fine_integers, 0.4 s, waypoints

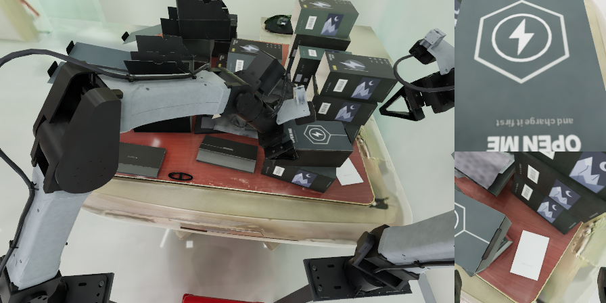R 277 -409 250, 51 24 -82, 42 -91 0, 98. L 291 -202 124, -1 -74 -68, -100 6 -5, 98. Camera -77 0 555, 61 -8 -79, -7 -100 4
27743,-40854,24965,-28159,-6240,-8757,9771,29100,-20212,12356,16686,-18061,7795,9754

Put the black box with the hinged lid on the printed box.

27735,-40848,24941,-28157,-6237,-8749,9820,28038,-17995,16458,16337,-17980,8535,9820
